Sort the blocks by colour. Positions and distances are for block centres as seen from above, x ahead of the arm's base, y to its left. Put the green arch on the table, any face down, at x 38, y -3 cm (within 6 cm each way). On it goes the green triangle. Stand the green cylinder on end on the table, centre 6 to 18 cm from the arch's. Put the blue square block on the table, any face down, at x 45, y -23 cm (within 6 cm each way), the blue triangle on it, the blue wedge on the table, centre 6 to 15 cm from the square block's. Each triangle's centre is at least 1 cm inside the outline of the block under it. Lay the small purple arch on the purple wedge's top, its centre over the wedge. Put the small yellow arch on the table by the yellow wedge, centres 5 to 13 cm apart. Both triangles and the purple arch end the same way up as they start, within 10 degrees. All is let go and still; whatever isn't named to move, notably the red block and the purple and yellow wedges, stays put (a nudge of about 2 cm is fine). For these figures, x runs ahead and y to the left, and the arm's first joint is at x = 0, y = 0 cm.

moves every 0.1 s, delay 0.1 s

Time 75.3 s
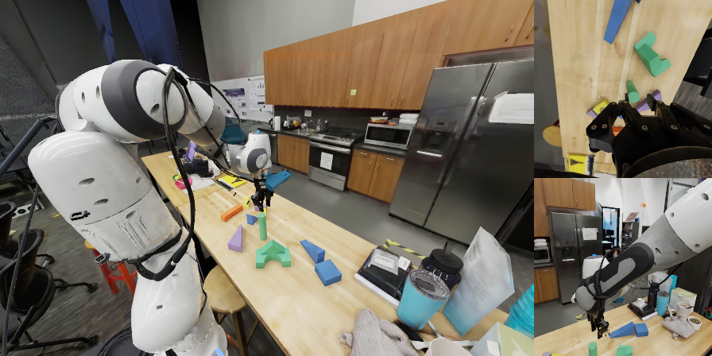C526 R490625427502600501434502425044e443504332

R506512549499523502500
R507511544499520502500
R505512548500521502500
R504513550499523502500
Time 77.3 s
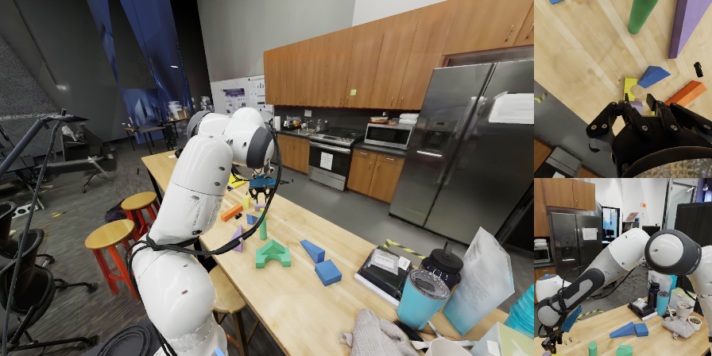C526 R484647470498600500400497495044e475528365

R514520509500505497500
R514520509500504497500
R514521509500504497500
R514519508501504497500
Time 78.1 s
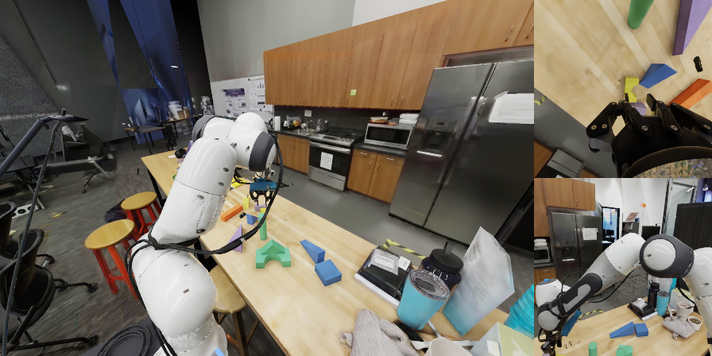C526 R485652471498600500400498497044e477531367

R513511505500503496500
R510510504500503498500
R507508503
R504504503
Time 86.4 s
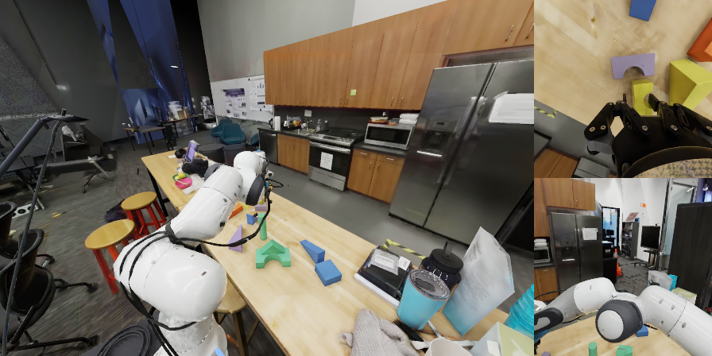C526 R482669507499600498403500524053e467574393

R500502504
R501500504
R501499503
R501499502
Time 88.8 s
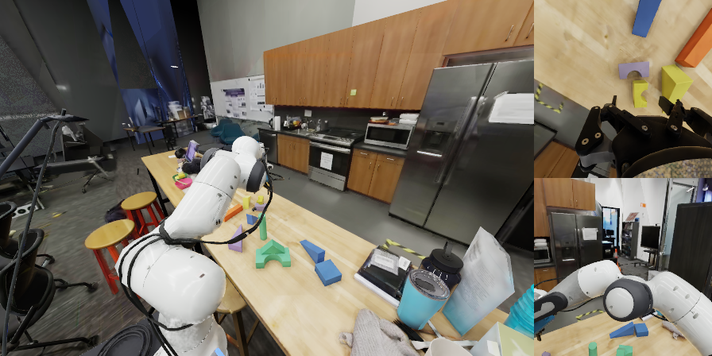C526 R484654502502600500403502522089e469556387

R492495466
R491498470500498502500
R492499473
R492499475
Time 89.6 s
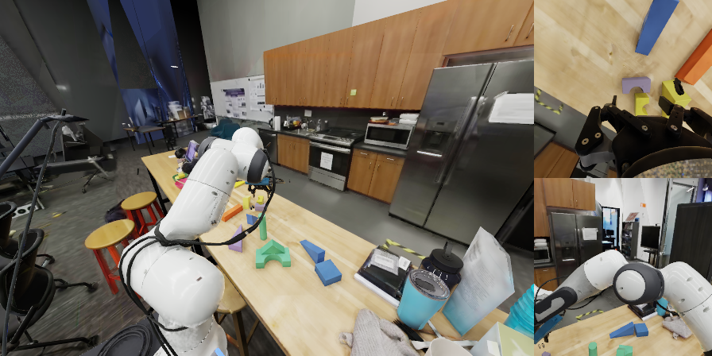C526 R483656492502600499402502521089e471546382

R494495484
R494495487
R494495489
R494497488
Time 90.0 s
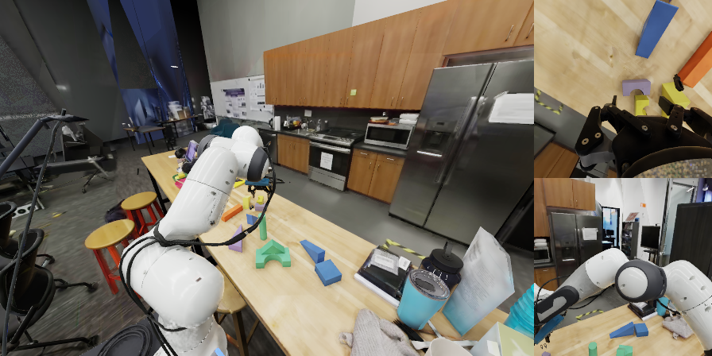C526 R483654492502600500402502520089e472545381

R494501488
R494505490
R495506494
R497505498
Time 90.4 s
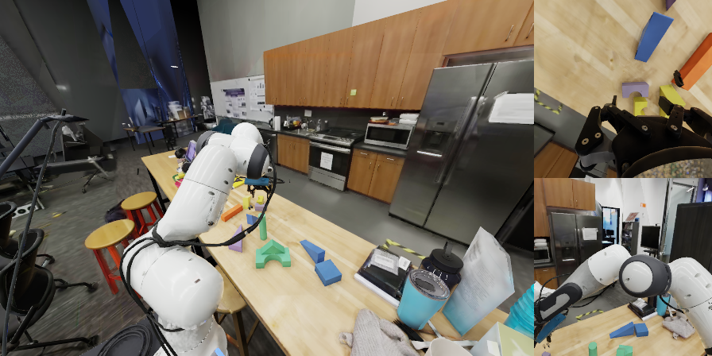C526 R482654488501600500402501519089e472542379

R499503501
R501501503
R501500503
R501500503
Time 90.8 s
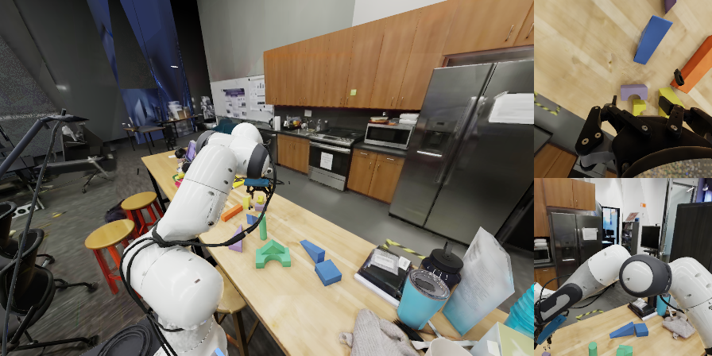C526 R481654488500600500402501519089e472542379

R501500503
R501500503
R501500503
R501500503
R501501503
R500501502
R500502501
R500502501
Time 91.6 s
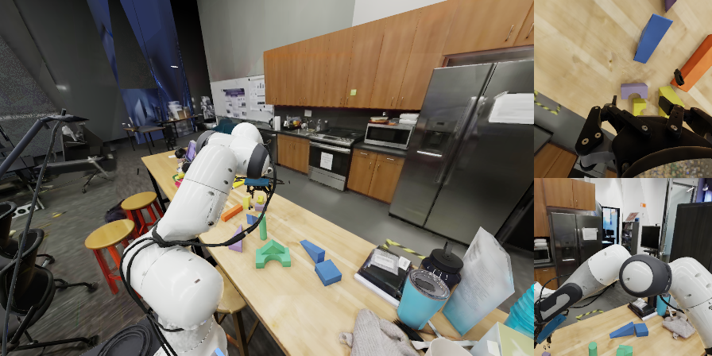C526 R482654489500600500402500519089e472542379

R500502501
R500502501
hold
hold
hold
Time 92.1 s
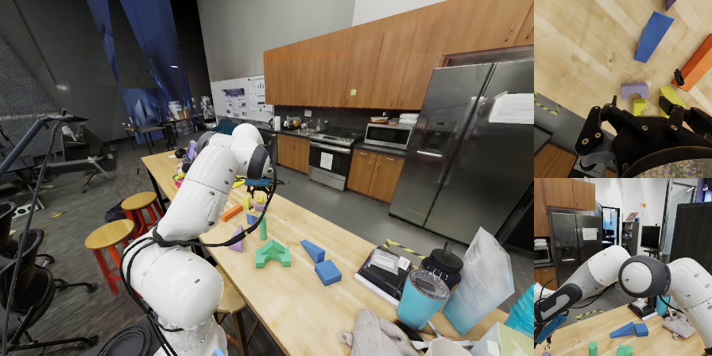C526 R482655489500600500402500519089e472543379

hold
hold
hold
R501500498
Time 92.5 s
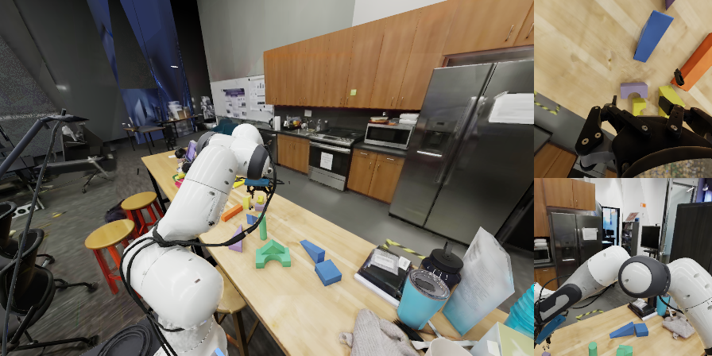C526 R482654489500600500402500519089e472543380

R501500498
R501513502
R502526506499498500500
R501536506
R501540507
R502536507
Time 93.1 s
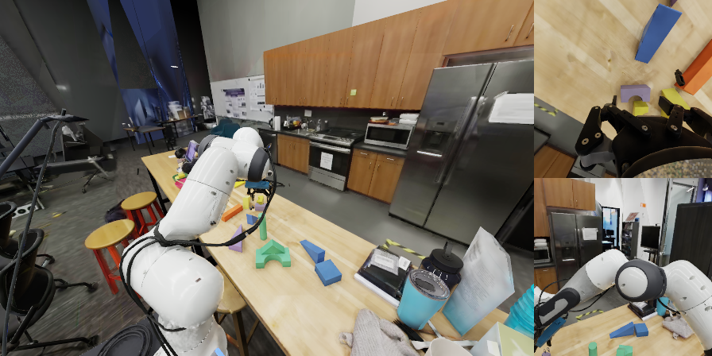C526 R481662489500600497402500518089e472547382

R503530508
R503524509504499499500
R503519509504499498500
R503512507504499498500
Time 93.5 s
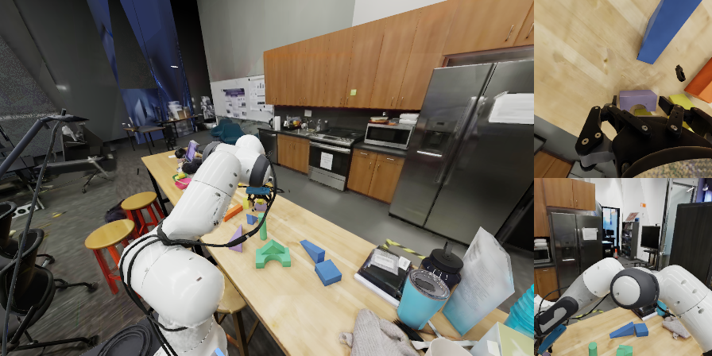C526 R481670489498600497402499518089e473552384

R503507505503499498500
R503502504503499498500
R503500503503499498500
R503500502503499498460
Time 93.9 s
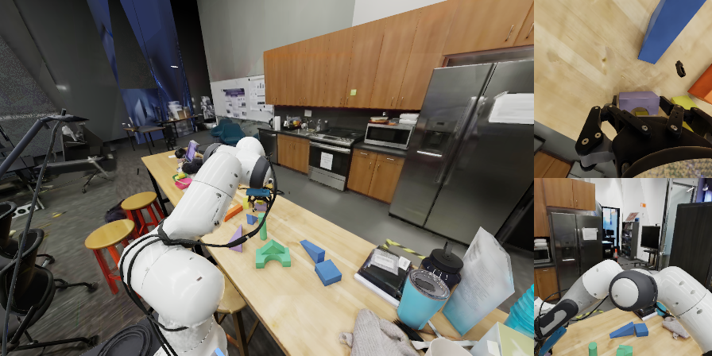C526 R481672489498600497402499518089e473553385

R503500501503499498460
R503500502503499498460
R503500501503499498460
R502490498503499498460
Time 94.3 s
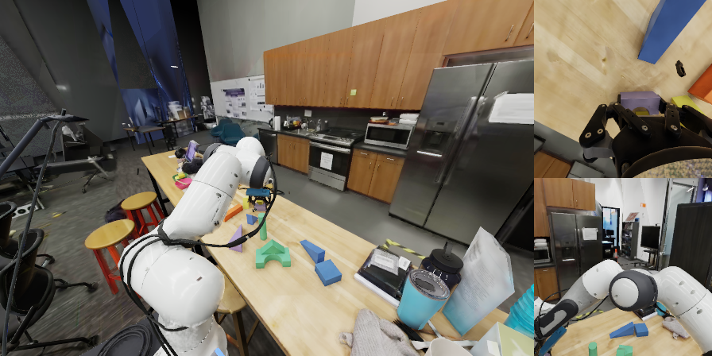C526 R481672489498600497402499518073e473553385

R501480496503499498460
R500463494502500498460
R500449492
R499456491
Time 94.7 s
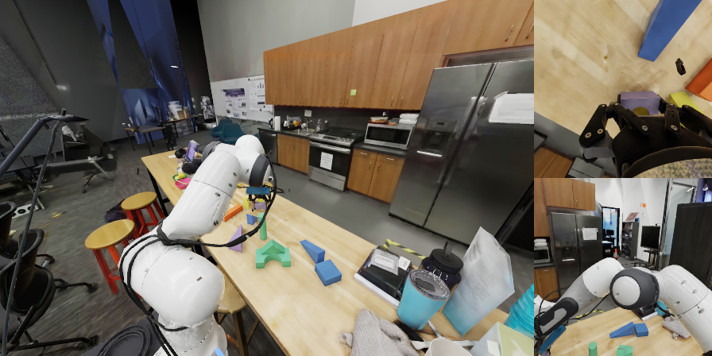C526 R482666491501600500401501517073e472550384

R497470487
R496486486
R495496486
R495499487498501502490
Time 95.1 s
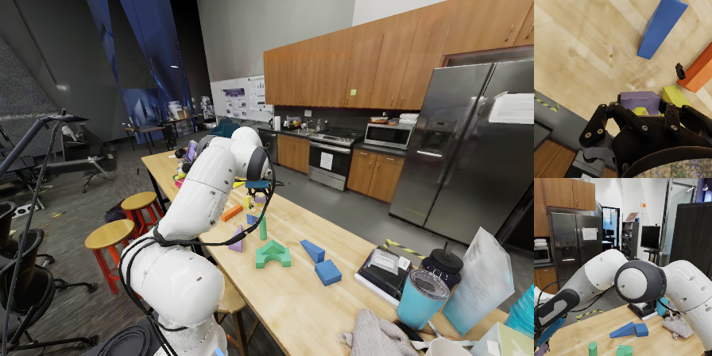C526 R482659490502600501401502516073e471545381

R496498489
R497496491
R498495494
R498495496
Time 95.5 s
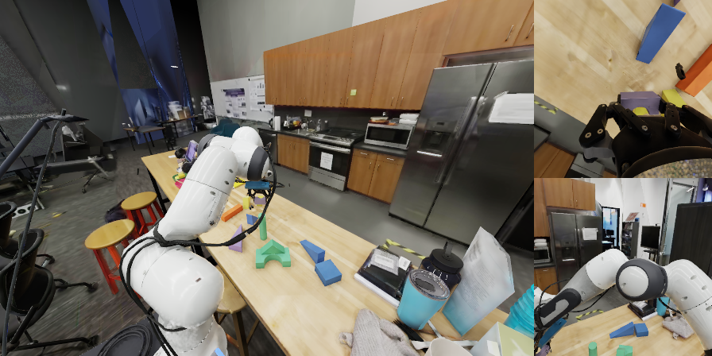C526 R482659488501600500401501517073e472544381

R498497498
hold
hold
R501502502
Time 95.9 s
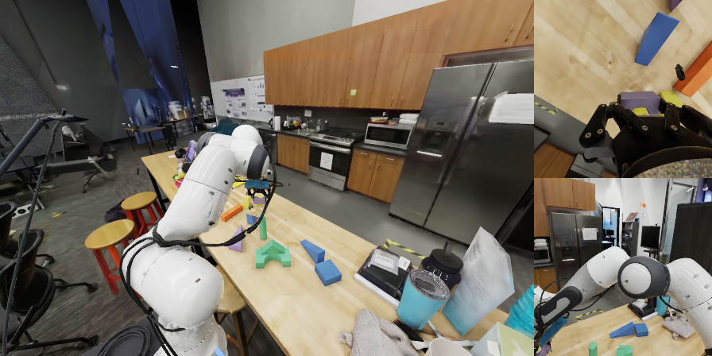C526 R481658487501600499401501517073e472543380

R501502502
R501502502
R501502502
R501502502
R501502502
R501502502
R498489494
R495477487
R490472473
R485470461
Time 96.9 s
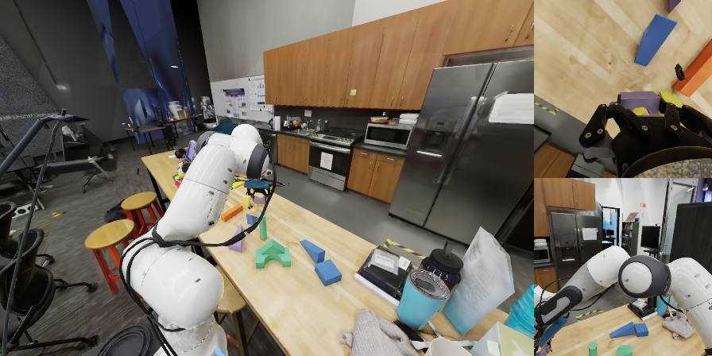C526 R480655486500600499402501517073e471540378

R483472453
R481477448
R481482447
R481486447
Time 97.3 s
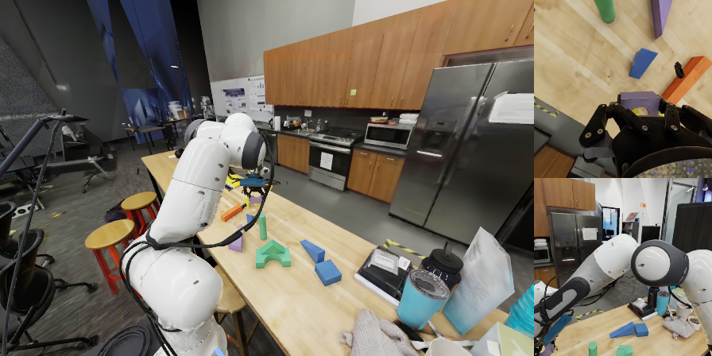C526 R475649474500600497402501517073e469530370

R481488446503500500490
R481489446503500500490
R482489447503500499490
R482488448504500499490
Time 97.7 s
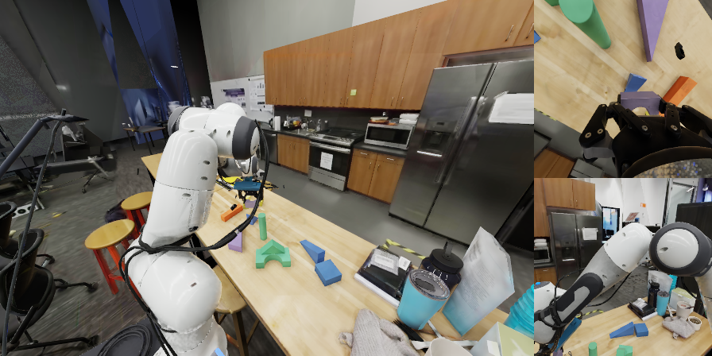C526 R470647460499600496402500518073e465520361

R482488448504499499490
R483488449504499499490
R484488449504498499490
R484489449504498498490
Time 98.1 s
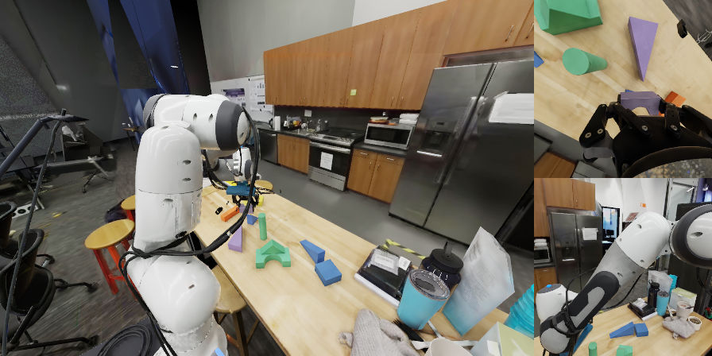C526 R464645446499600497402499520073e458513352

R485489450504498498490
R485493451504497498490
R486497451504497498490
R487500452504497498490
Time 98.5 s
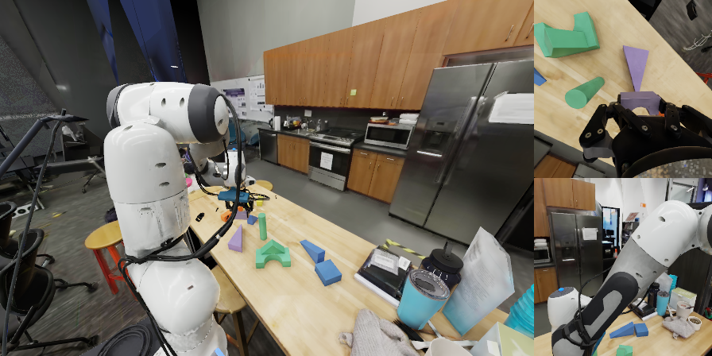C526 R457645432498600496402499520073e451508342

R489509456504497498490
R490515461504497497490
R491519467504497498490
R493522478504497498490
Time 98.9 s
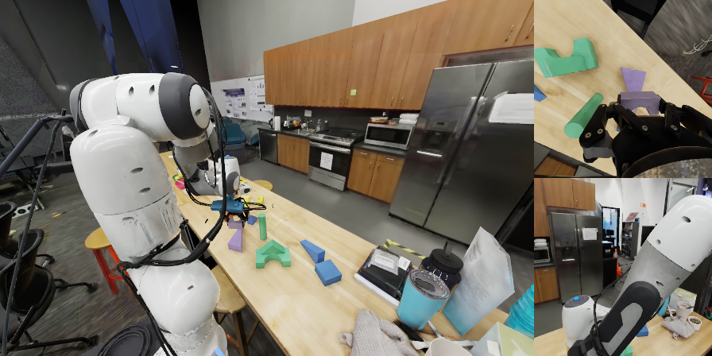C526 R454649419499600496402500520073e445505337

R495521488504498499490
R497519495504498499490
R498517500504498499490
R498516503503498499490
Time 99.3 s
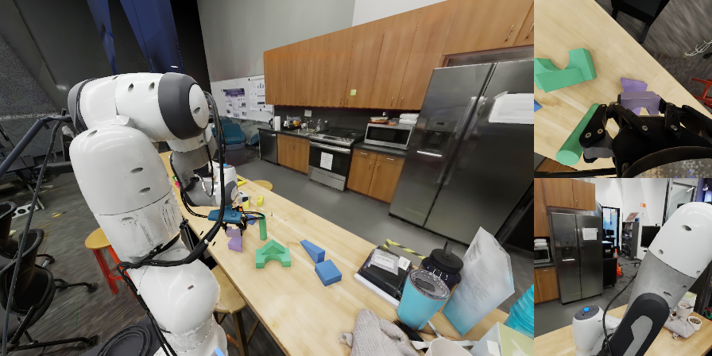C526 R452655414500600497402500519073e446506338

R499515505503498499490
R501513507503499499490
R501513507503499500490
R501512507503499500490
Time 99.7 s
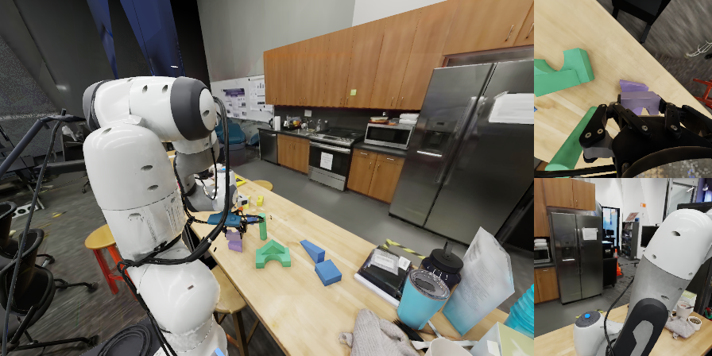C526 R452658414500600497402501519073e448507340

R501510508503499500490
R501507508503499500490
R500505509503498500490
R500503509503498499490
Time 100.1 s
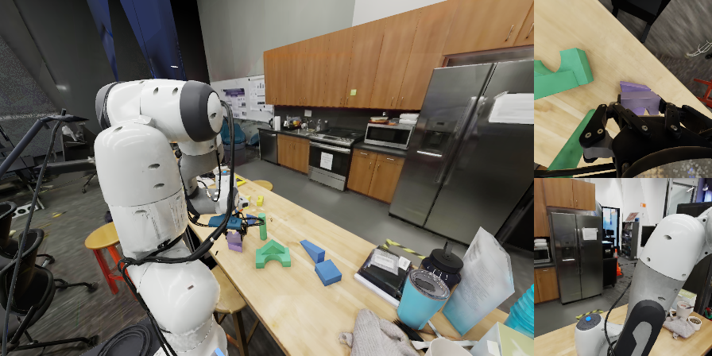C526 R452661413500600497402500519073e450507342

R500501509503498499490
R500500509503499499516
R499500509503499500516
R499500508503499500516
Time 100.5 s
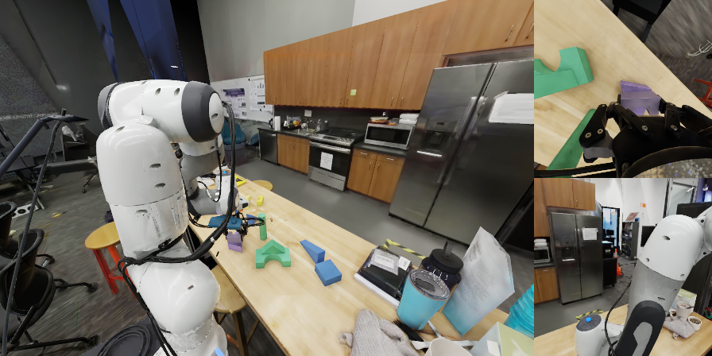C526 R453661414500600498402501518078e451508343

R499501505502499500511
R499501503
hold
hold
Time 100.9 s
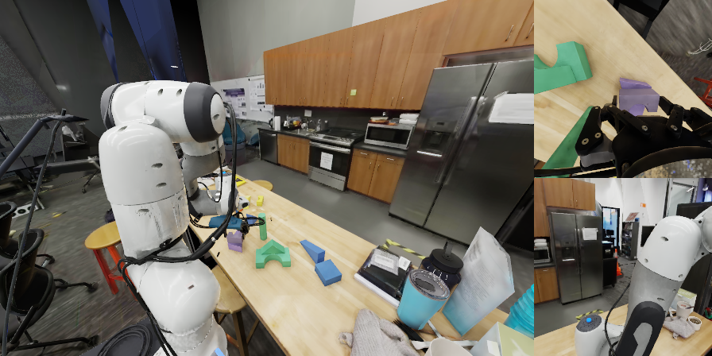C526 R452661415500600500402500517089e451508343

hold
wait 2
R500483497
R500466494
R503447500500502500500
